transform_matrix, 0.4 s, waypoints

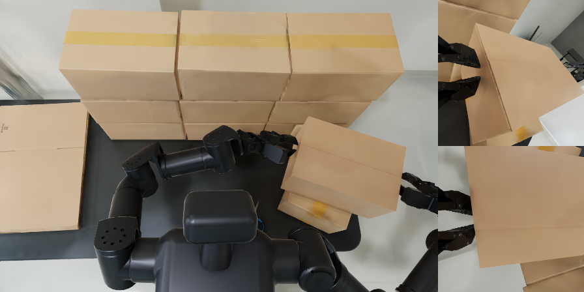R 273 -651 362, 60 11 -80, 79 -29 55, 18. L 400 -292 352, 14 -81 -57, -78 26 -57, 18. Camera -10 5 1444, 35 -2 -94, 0 -100 2
right matrix: 0.168 0.786 0.595 0.273 0.951 -0.287 0.111 -0.651 0.258 0.548 -0.796 0.362; gripper: 0.018
left matrix: -0.613 -0.777 0.142 0.400 -0.522 0.264 -0.811 -0.292 0.592 -0.572 -0.568 0.352; gripper: 0.018

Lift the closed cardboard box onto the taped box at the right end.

right matrix: 0.192 0.738 0.646 0.268 0.939 -0.329 0.097 -0.666 0.284 0.589 -0.757 0.369; gripper: 0.085
left matrix: -0.611 -0.779 0.140 0.401 -0.521 0.263 -0.812 -0.278 0.596 -0.569 -0.566 0.361; gripper: 0.085
